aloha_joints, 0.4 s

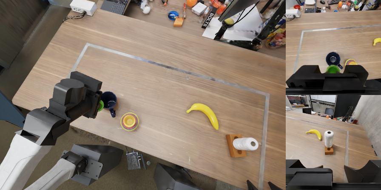R joints -79 86 54 -59 -61 -97, 173 -463 99, 86 18 -49, 26 -96 10, 74. L joints -6 61 62 -54 0 0, 249 225 185, 61 -6 -79, -10 -100 0, 25. Camera 160 2 770, 30 10 -95, 32 -95 0
[-0.105, 1.063, 1.089, -0.935, -0.004, -0.002, 0.34, -1.373, 1.493, 0.945, -1.035, -1.063, -1.699, 1.00]

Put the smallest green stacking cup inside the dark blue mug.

[-0.109, 1.283, 1.083, -0.773, 0.008, -0.005, 0.51, -1.373, 1.493, 0.945, -1.035, -1.063, -1.699, 1.00]
